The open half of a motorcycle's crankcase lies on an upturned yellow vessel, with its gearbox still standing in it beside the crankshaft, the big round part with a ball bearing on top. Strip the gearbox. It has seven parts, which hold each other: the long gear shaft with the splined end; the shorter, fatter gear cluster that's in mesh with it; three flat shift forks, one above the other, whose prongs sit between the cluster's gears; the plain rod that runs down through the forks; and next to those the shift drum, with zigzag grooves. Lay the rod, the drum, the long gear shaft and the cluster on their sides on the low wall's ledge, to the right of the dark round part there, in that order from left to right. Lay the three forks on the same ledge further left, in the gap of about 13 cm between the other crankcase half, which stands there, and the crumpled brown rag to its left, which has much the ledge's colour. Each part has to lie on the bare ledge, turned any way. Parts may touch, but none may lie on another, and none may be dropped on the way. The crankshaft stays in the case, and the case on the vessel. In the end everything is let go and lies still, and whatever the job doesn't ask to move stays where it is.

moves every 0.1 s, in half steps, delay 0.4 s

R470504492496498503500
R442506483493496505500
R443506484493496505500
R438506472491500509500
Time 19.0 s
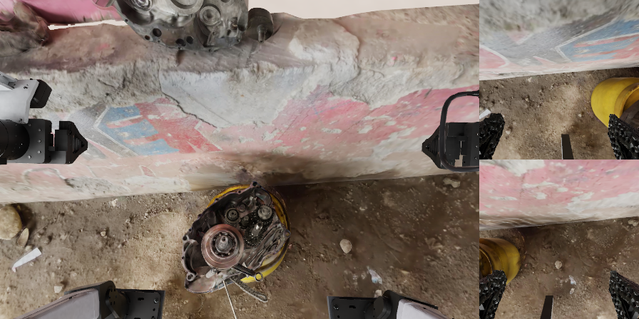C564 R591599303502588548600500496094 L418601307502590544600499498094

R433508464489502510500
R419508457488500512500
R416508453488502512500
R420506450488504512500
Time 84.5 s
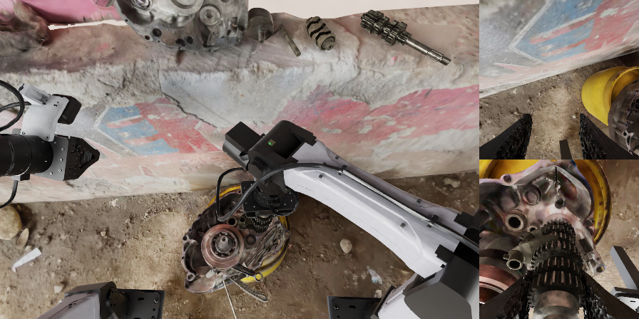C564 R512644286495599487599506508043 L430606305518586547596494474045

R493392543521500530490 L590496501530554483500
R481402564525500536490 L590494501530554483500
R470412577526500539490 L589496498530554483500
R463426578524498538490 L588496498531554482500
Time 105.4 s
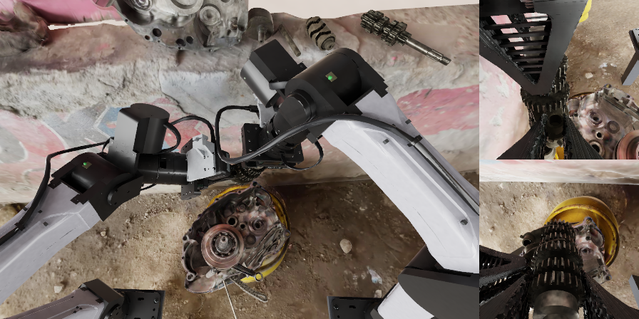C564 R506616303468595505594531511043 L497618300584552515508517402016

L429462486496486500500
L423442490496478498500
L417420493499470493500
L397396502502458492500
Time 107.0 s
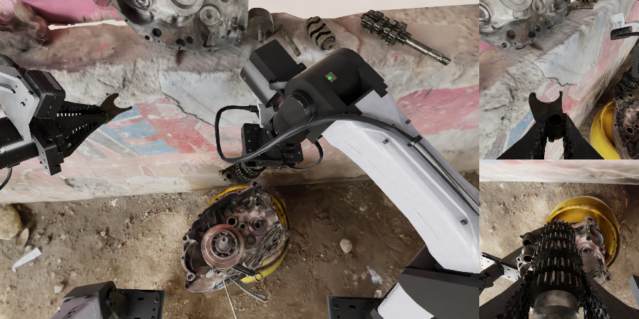C564 R506616303468595505594531511043 L446578310559542569569517430016

L433464530495456491500
L428468539495452491500
L434470535497458492500
L435470549501454494500
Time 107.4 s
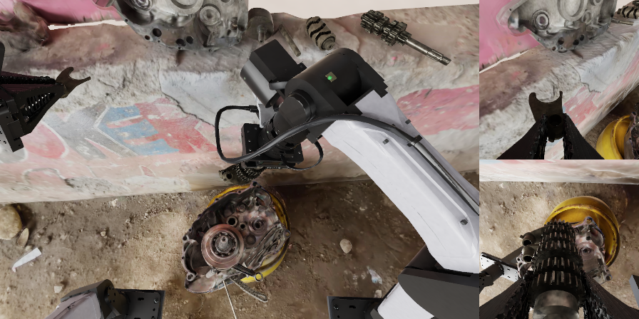C564 R506616303468595505594531511043 L434570315545541579584511446016

L436470560504452495500
L444466557507456499500
L455468567510456498500
L464470576510456498500
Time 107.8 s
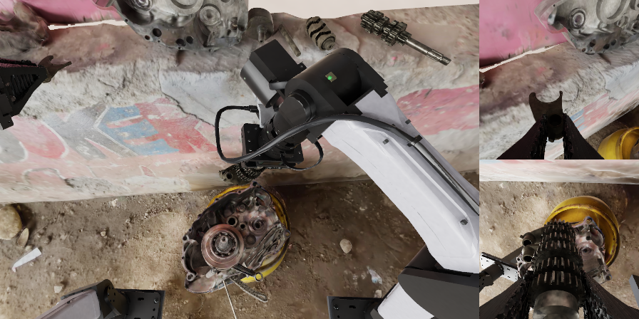C564 R506616303468595505594531511043 L427569321533544583592505461016

L468468580512456497500
L475474585512456497500
L480478584514456498500
L487476583517456497500
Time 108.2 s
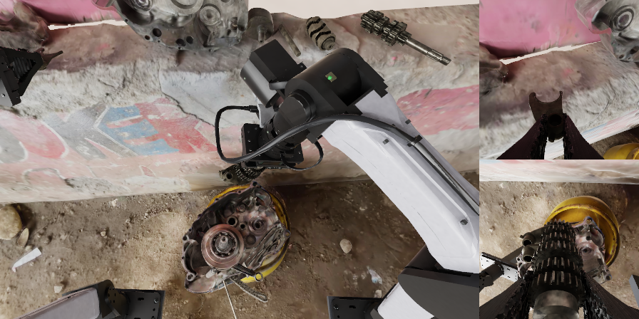C564 R506616303468595505594531511043 L421571331519548586597502478016

L483482572519462498500
L478482560521468499500
L474484545521474499500
L477486533516480499500
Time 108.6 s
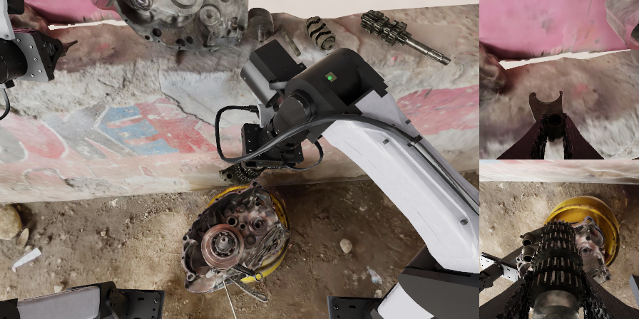C564 R506616303468595505594531511043 L422577344508551586600500491016

L482494529513486500500
L483494525513488500500
L485496522513490502500
L486494520511490501500
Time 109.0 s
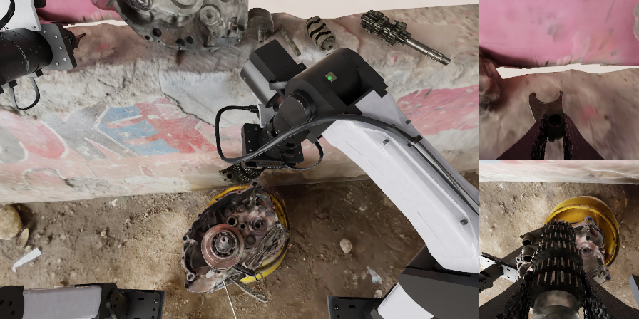C564 R506616303468595505594531511043 L422580352499549587600500501016

L487494514509490500500
L487498514507490499500
L487502514506492501500
L487508514504492500500
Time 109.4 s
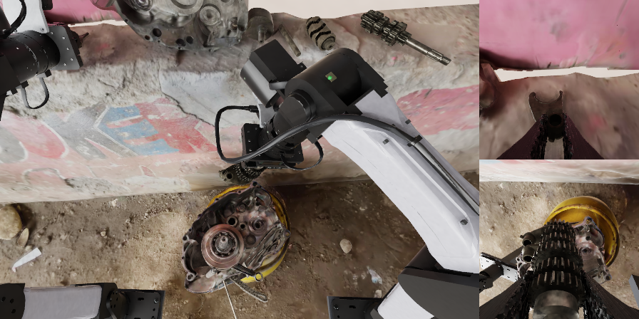C564 R506616303468595505594531511043 L421582355497547588600500503016

L487512514503492499500
L489510510502492501500
L488508507500492500500
L487508505498492499500
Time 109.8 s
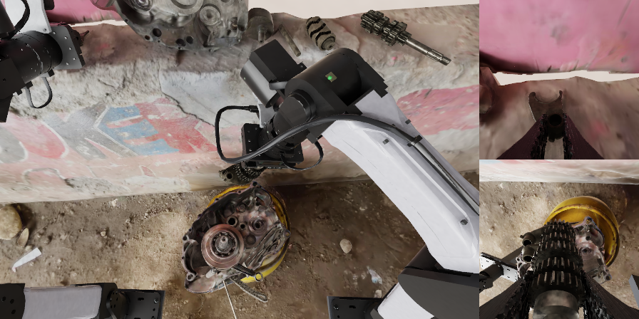C564 R506616303468595505594531511043 L421582357497545589600500503016

L487508505498492499500
L488508506498492499500
L487508505498492499500
L487508505498492499500
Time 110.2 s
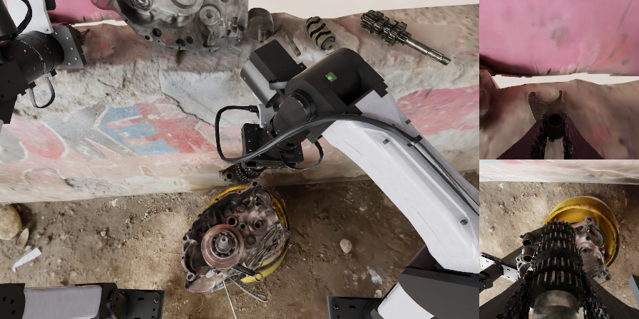C564 R506616303468595505594531511043 L421583358497543590600500503016

L487508505498492499500
L487508505498492499500
L487508505498492499500
L488508503498492499500
L490508502498492499500
L491508500497494501500
L491508500497494501500
L494508499
L494508499
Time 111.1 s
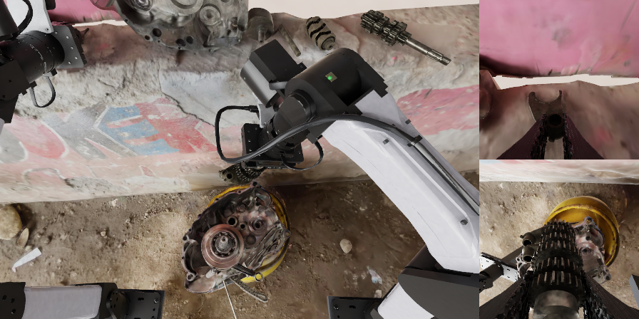C564 R506616303468595505594531511043 L421583358496543590600500504016

L494508499
L495508497
L494508499
L494508499
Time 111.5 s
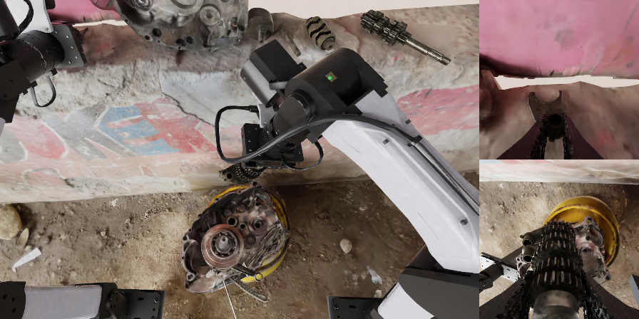C564 R506616303468595505594531511043 L420583359495543590600500505016

L495508497
L495508497
L495508497
L495508497
L494508499
L495508497497498501518
L495508497497498501518
L496506498498498499511
L497496496
L498494495
L498492495
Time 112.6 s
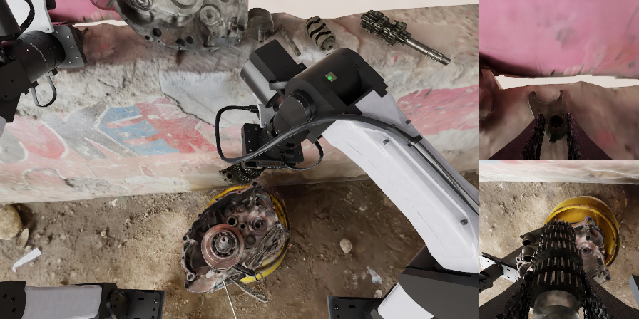C564 R506616303468595505594531511043 L420584359494543590600500506028

L499468475502502501500
L499442455
L503428428503516504500
L506410408508528506500
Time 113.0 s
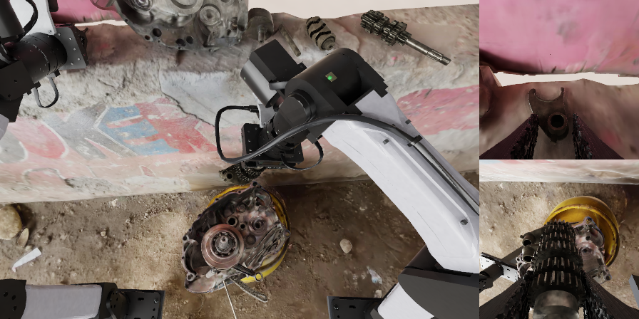C564 R506616303468595505594531511043 L420585359494544590600500507033

L510412405510532507500
L525416397514540509500
L546428395514548509500
L548444410512544508500
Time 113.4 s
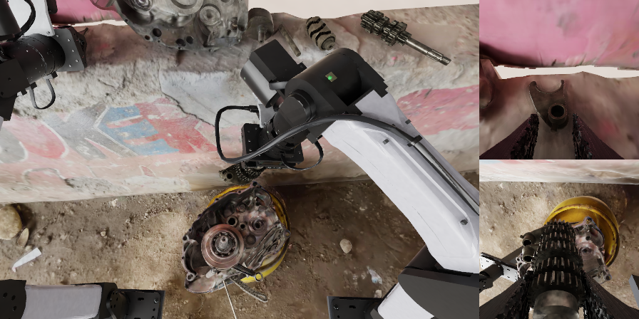C564 R506616303468595505594531511043 L420585356495548588600500505033

L557464408509546509500
L566480409505548509500
L561488418503544508500
L565490416505546507511
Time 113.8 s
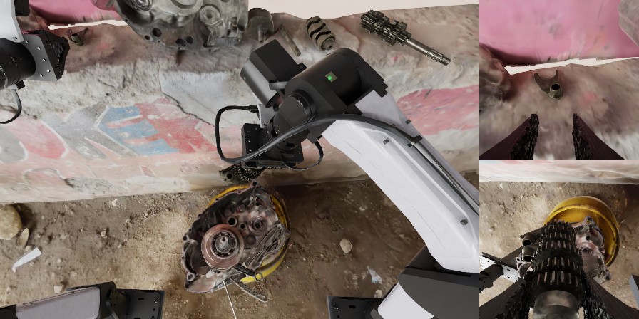C564 R506616303468595505594531511043 L421576344506545589600503492033

L571496412507548508511
L566498418508544506505
L571502421510546507500
L575508423510548507500
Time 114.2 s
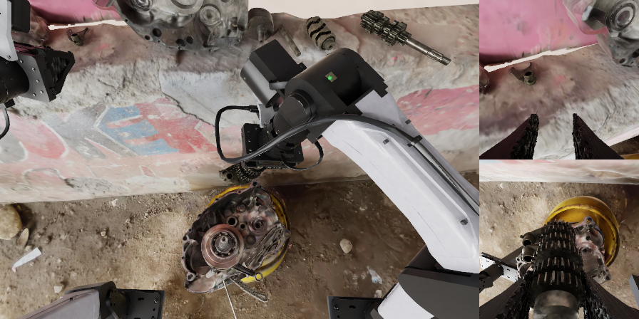C564 R506616303468595505594531511043 L428576335521545587596505474036

L571508430510544507500
L578512431511548505500
L579518432511548505500
L576518434512546503500
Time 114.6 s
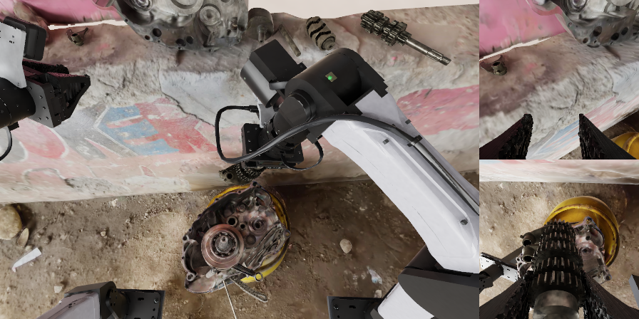C564 R506616303468595505594531511043 L434580326533547582591508459043

L575518436513548504500
L573516440516548503500
L571514443519546502500
L572516446519546502500
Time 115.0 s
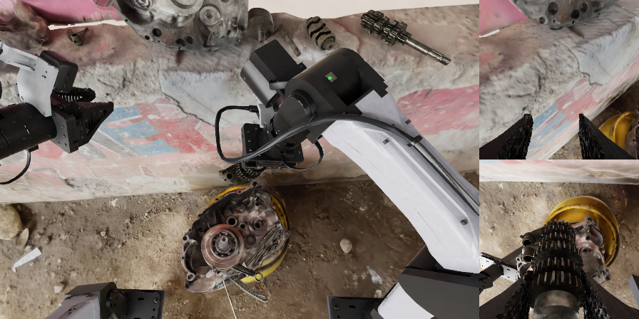C564 R506616303468595505594531511043 L443587320546549574582509444043

L574516447520548501500
L571512450520546501500
L571514450521546499500
L572514450521546499500
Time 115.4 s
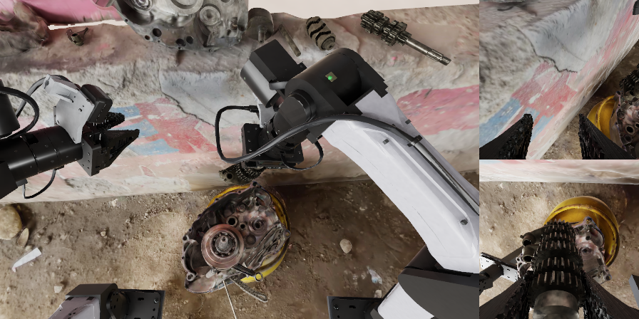C564 R506616303468595505594531511043 L452597313557552564570509430043

L569512453519546498500
L570512456519546498500
L571516459520546496500
L567518461515544496500
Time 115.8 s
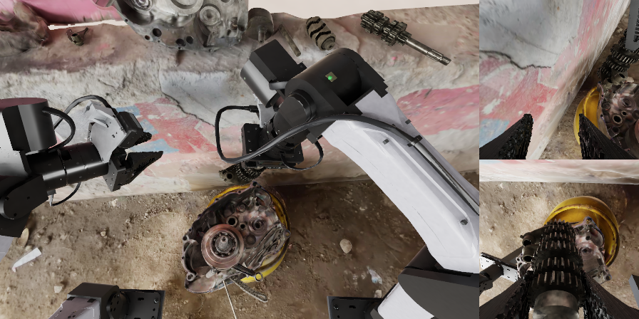C564 R506616303468595505594531511043 L462606308566553552556511418043

L571522467513544495500
L576520472513544495500
L563510475512538494500
L560502482512530493500
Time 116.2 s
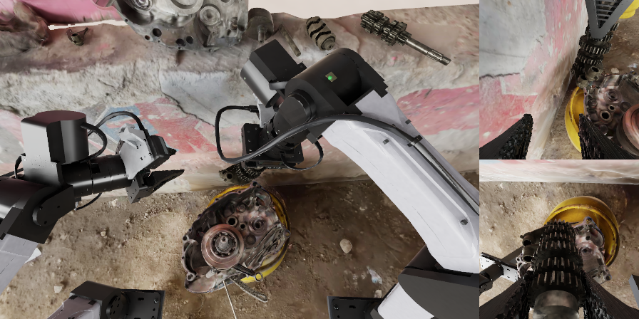C564 R506616303468595505594531511043 L471613303574554540540514409043

L556494489513524491500
L550492488511520492500
L541492493508514493500
L536490499508508493500
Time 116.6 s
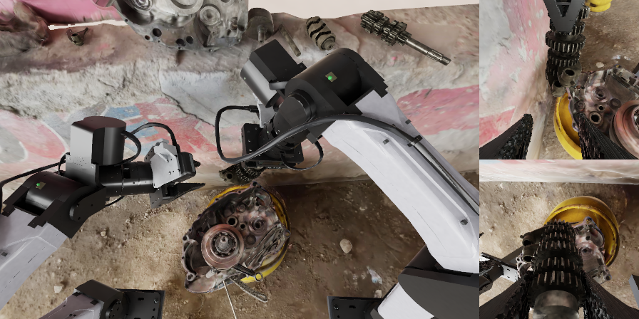C564 R506616303468595505594531511043 L481620300578556528524514404043

L525488499505506494500
L525492499505504494500
L522490500505504494500
L525492499504504495500
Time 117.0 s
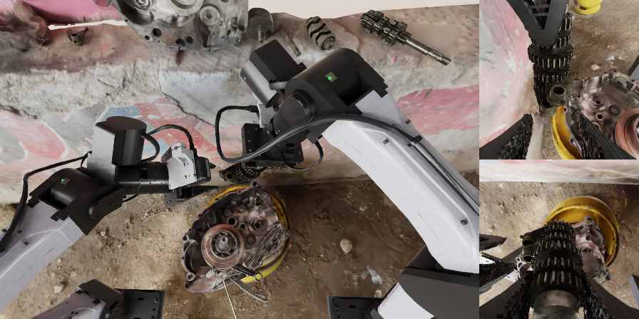C564 R506616303468595505594531511043 L488622300581554523516517403043

L519490498503502495500
L517488497503502495500
L517486497503502495500
L521490499503504495500
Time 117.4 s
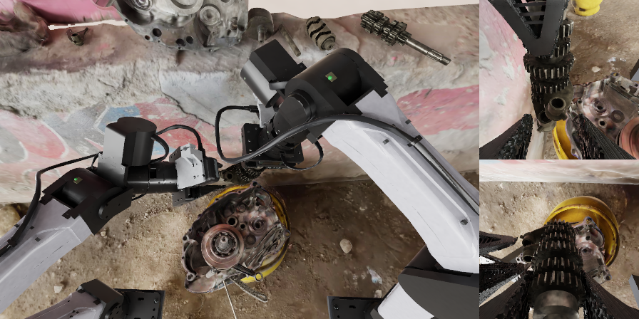C564 R506616303468595505594531511043 L491623300581553523515518403043

L521492499503504495500
L514488498503504495500
L511482496505504494500
L507482495504504495500
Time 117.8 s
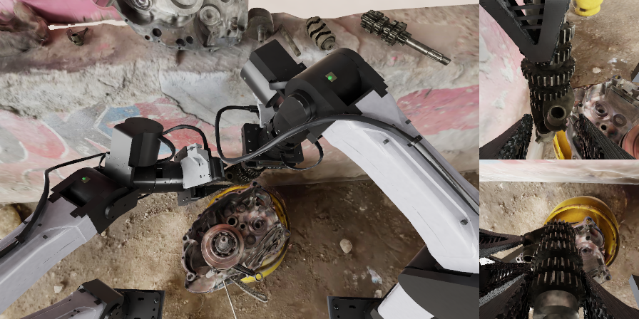C564 R506616303468595505594531511043 L493624301581553523516518403043

L507482495504504495500
L506482492503504495500
L506482492503504495500
L506482492503504495500
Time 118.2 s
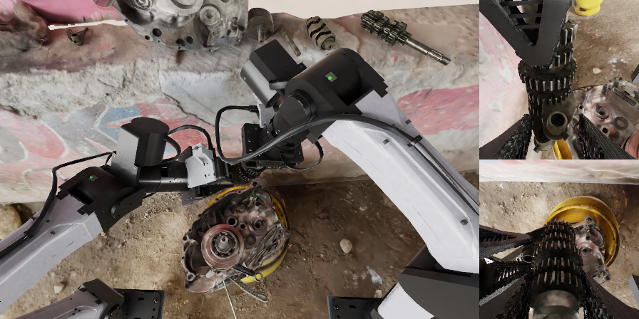C564 R506616303468595505594531511043 L495625301581553523516518403043

L506482492503504495500
L506482492503504495500
L506482492504504495500
L506482492504504495500
L506482492504504495500
L506482492503504495500
L506482492503504495500
L506482492503504495500
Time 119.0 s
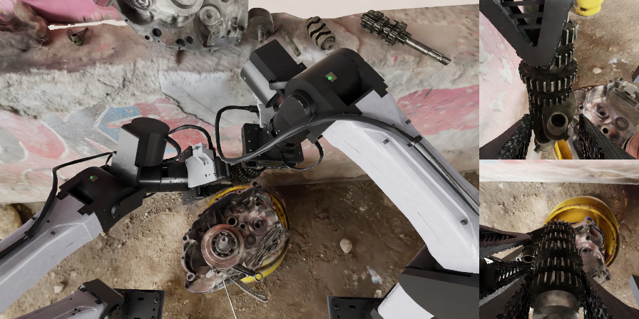C564 R506616303468595505594531511043 L495625301581554523516518403043

L506482492503504493500
L506482492505506494500
L506482492504506495500
L504482491504506495500
L504482491503506495500
L504482491503506495500
L504482491503506495500
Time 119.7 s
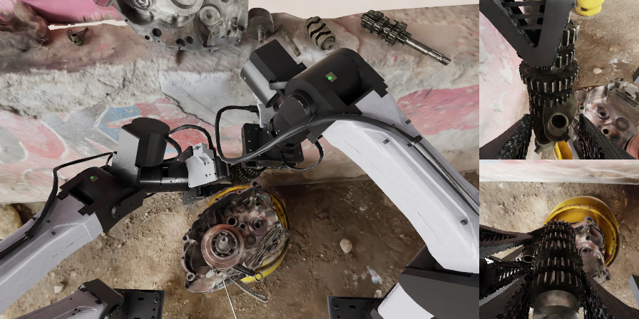C564 R506616303468595505594531511043 L495625302581553524517518403043

L504482491504506495500
L504482491503506495500
L504482491503506495500
L503484493503506495500
L501486494503506495500
L501486494503506495500
L501486494503506495500
L503486493503506495500
L504486491503506495500
L504486491503506495500
L503486493503506495500
L501486494503506495500
L501486494503506495500
L503486493503506495500
L504486491503506495500
L503486493503506495500
L503486493503506495500
L501486494503506495500
L503486493503506495500
L503486493503506495500
L504486491503506495500
L503486493503506495500
L501486494503506495500
L501486494503506495500
L503486493503506495500
L504486491503506495500
L503486493503506495500
L501486494503506495500
L503486495503506495500
L503486493503506495500
L504486491503506495500
L503486493503506495500
L503476490506510492500
L502466487508512488500
L504468487508514488500
L503468488507512490500
L501476494506508492500
L499482497504504495500
L498488499504500497500
L498490499
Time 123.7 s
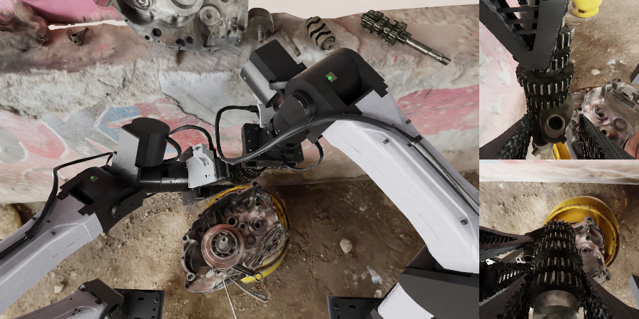C564 R506616303468595505594531511043 L496624301582553522515517403043

L497488501
L497488501
L498488499
L498488499
L498488499
L498488499
L498488499
L497488501
L498488499
L498488499
L498490499
L498490499
L498490499
L498490499
L498490499
L498490499
L498490499
L498490499
L498492499
L498492499
L498492499
L498494499
L498494499
L499494497
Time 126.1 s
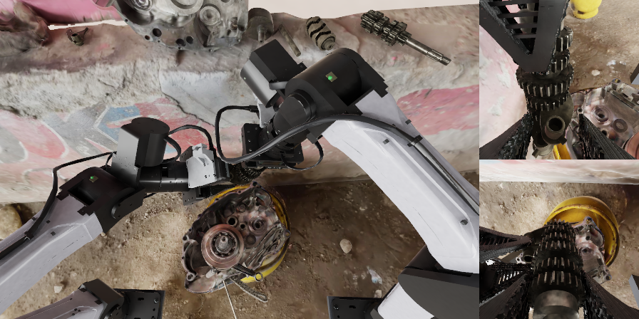C564 R506616303468595505594531511043 L496624301583552522514518403043

L499494497
L499494497501500498495
L499494497501502498495
L498496499501502498494
L499496497500502500494
L499496497500502500494
L499496497500502500494
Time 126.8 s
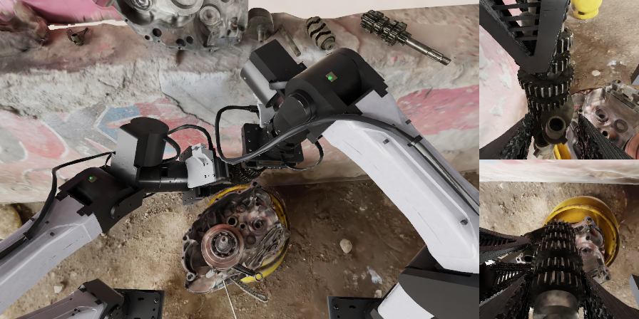C564 R506616303468595505594531511043 L496624301583552522515519403040

L499496497500502500494
L499496497500502500494
L500496496500502500494
L500496496500502500494
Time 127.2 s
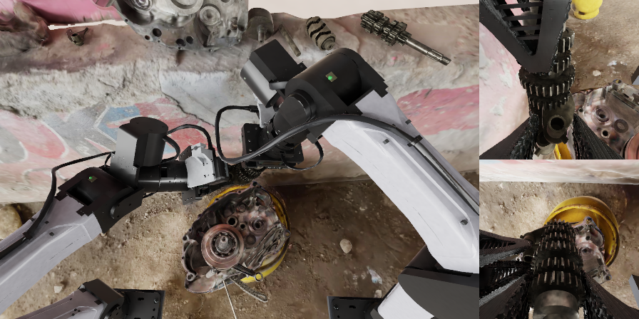C564 R506616303468595505594531511043 L495624301583552523515519403032

L499496497500502500494
L499496497500502500494
L499496497500502500494
L499496497500502500494
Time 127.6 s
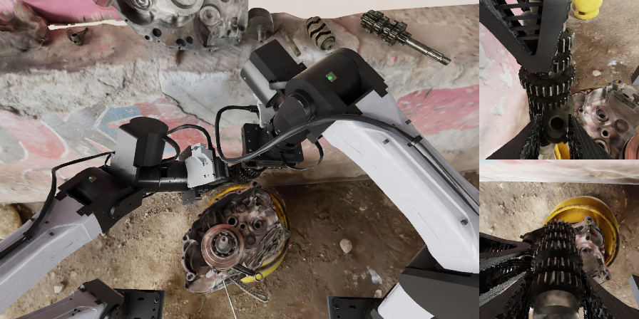C564 R506616303468595505594531511043 L495624301583552523515519403024

L499496497500502500495
L499496497500502500495
L499496497500502500507
L499496497
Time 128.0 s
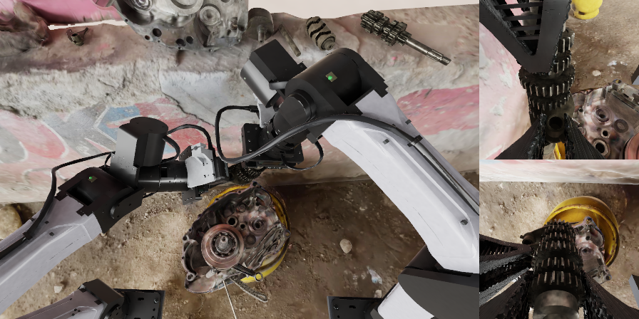C564 R506616303468595505594531511043 L495624301583552523515519403018

L499496497
L501496498
L501496498
L501496498
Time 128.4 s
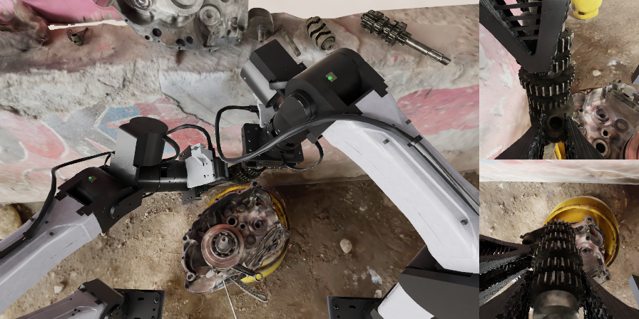C564 R506616303468595505594531511043 L495624301583552522514519403018

L501496498
L501496498
L501496498
L501496498
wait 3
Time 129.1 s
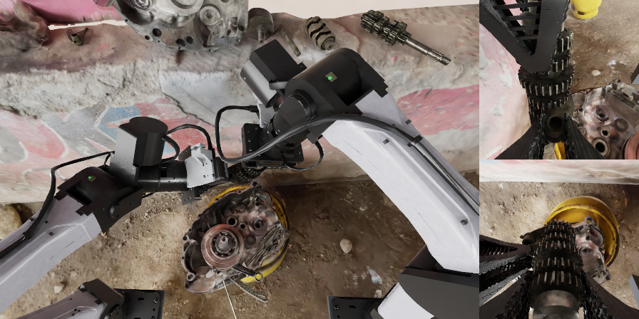C564 R506616303468595505594531511043 L495624301583552522514519403018

hold
hold
hold
hold
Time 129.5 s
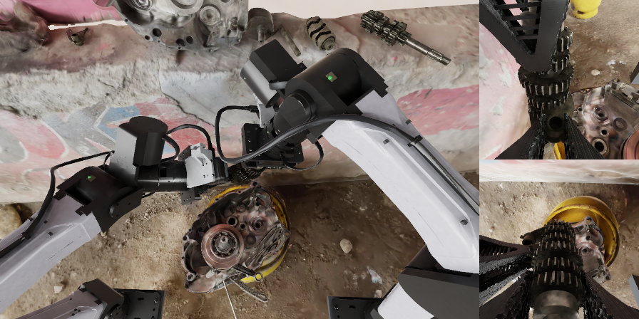C564 R506616303468595505594531511043 L495624301583552522514518403018

hold
L487492496
L472488493
L460482492
L453482491501498498500
L443472488499492497500
L433462488500486496500
L425446495498474495500
L426434502497466492500
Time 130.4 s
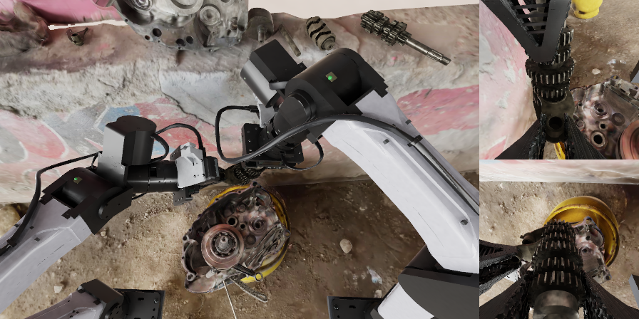C564 R506616303468595505594531511043 L491621300582552523516519403018

L429424510495458491500
L430424517491454491500
L429422524489448490500
L427422532488444492500
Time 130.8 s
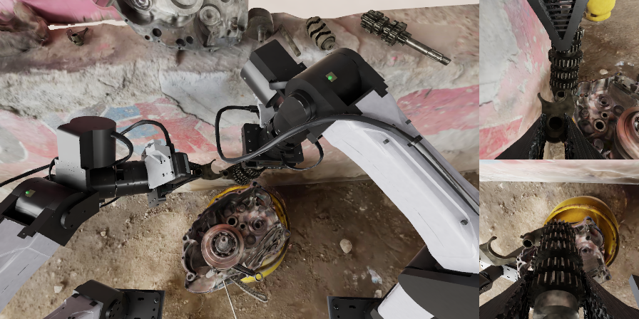C564 R506616303468595505594531511043 L479613300581549534526521406018

L426424533488442492500
L425422537488440492500
L423426541488438492500
L421430544487436489500
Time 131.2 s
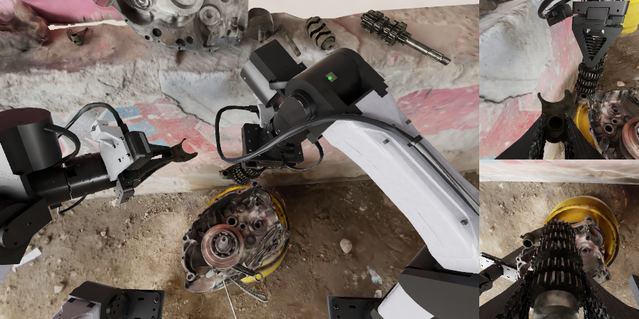C564 R506616303468595505594531511043 L469597301575543551546522414018

L421444553485436489500
L419452559485434489500
L417468571483434490500
L415476577484432488500
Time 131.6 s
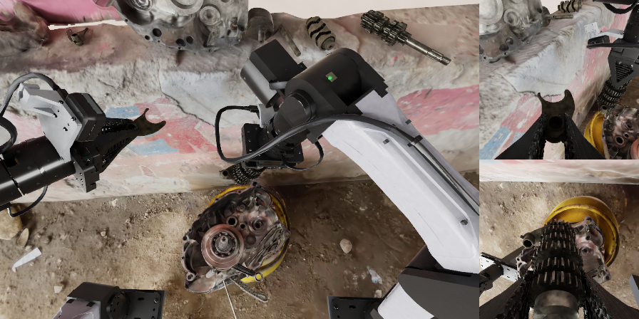C564 R506616303468595505594531511043 L459579304562538569567520428018

L411488584485432489500
L409498587488432488500
L411512597488432488500
L415514599490434489500
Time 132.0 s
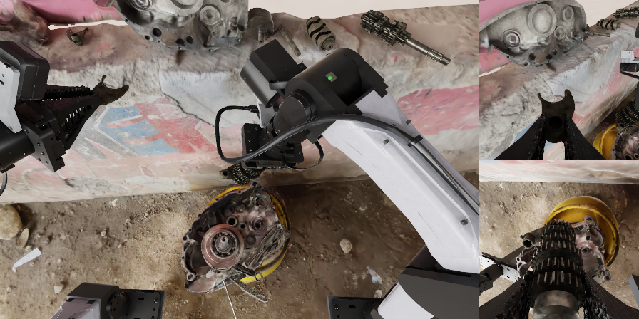C564 R506616303468595505594531511043 L450566308545536582584514447018

L433510581495446491500
L438514583497448492500
L442516588502448492500
L450512587503454493500
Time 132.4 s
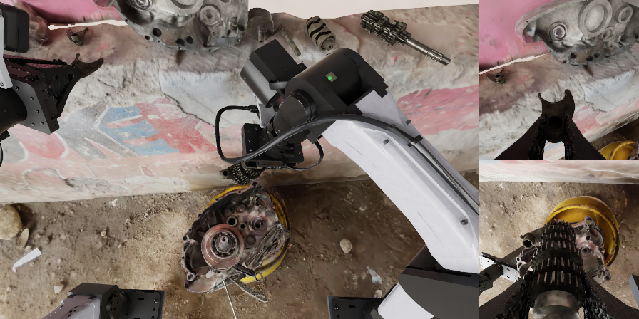C564 R506616303468595505594531511043 L441566319524541588595507470018

L458524584507460495500
L468526576511470496500
L474528568512474497500
L480530559507480499500
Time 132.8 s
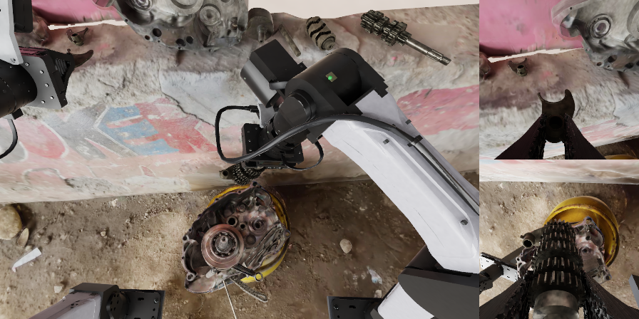C564 R506616303468595505594531511043 L434571329508547588599502490018

L484532557507482499500
L486532553506486501500
L487536549506488501500
L487534545504488500500
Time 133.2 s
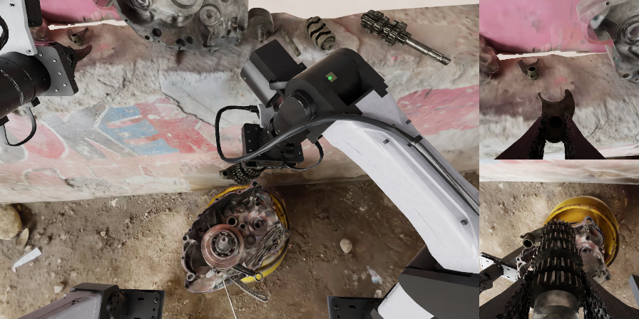C564 R506616303468595505594531511043 L431574335500546589600500500017

L487526540504488500500
L487526540504488500500
L487528540504488500500
L486534542504488502500
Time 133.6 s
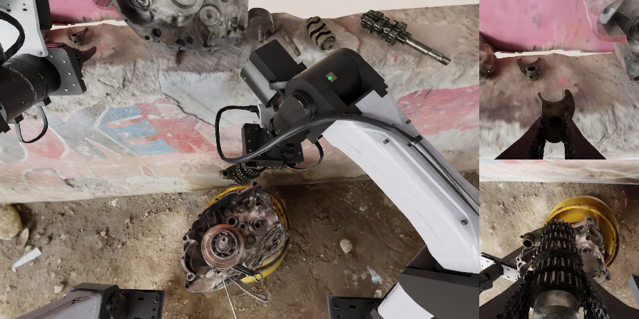C564 R506616303468595505594531511043 L430578338498546589600500502017

L486536542504488502500
L486528538504488502500
L485524535504488502500
L484518532504488502500
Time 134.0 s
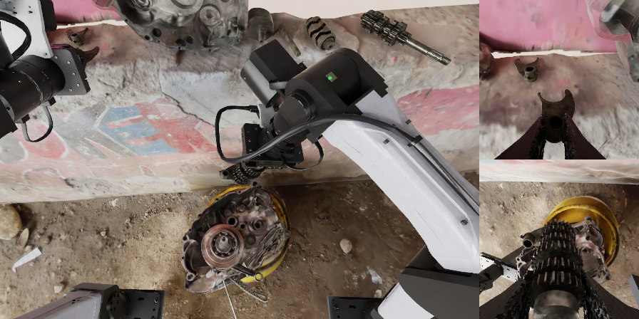C564 R506616303468595505594531511043 L430579340499545589600500502017

L485518531504488502500
L485520531504488502500
L488520530502488501500
L486522529502488501500
